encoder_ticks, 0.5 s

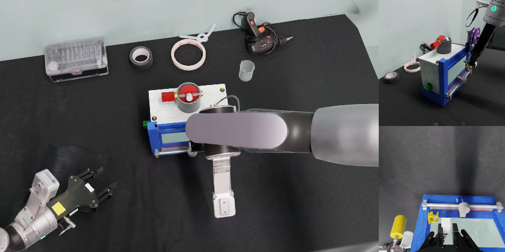R joints 109 11 -127 -87 -6 -13 52, 469 -44 126, 28 -1 -96, 3 100 0, 14. L joints -70 76 113 -100 -65 -24 -19, 438 204 115, 56 -77 -31, -81 -59 0, 35. Camera 88 58 1110, 41 -6 -91, -14 -99 0
3288,2178,606,1053,1980,1904,2643,14,1257,2911,3333,911,1305,1775,1831,35

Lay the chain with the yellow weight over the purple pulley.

3274,2180,598,1054,1968,1911,2631,0,1257,2911,3333,911,1305,1775,1831,36
